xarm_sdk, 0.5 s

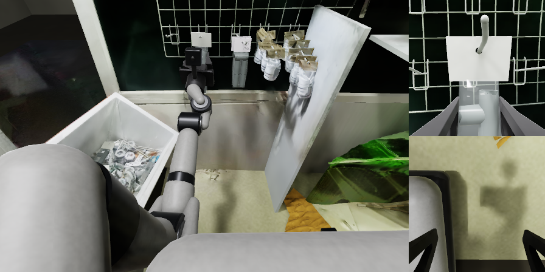R 189 -301 280, 14 -9 -99, 1 -100 9, 89. L 696 76 730, 92 -16 36, -16 -99 -1, 40. Base. Camera 64 64 1012, 70 1 -72, -1 -100 -2
right.set_servo_cartesian([188.7, -301.0, 280.4, 174.9, -8.1, 1.2])
right.set_gripper_position(844)
left.set_servo_cartesian([695.9, 75.8, 729.9, -1.9, -69.1, 172.3])
left.set_gripper_position(374)
base.move(0.0, 0.0, 0.0)

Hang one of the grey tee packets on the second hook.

right.set_servo_cartesian([188.5, -301.1, 280.4, 174.8, -8.0, 1.2])
left.set_servo_cartesian([712.9, 74.9, 725.0, -2.2, -67.8, 173.8])
left.set_gripper_position(0)
base.move(0.1, 0.0, 0.0)
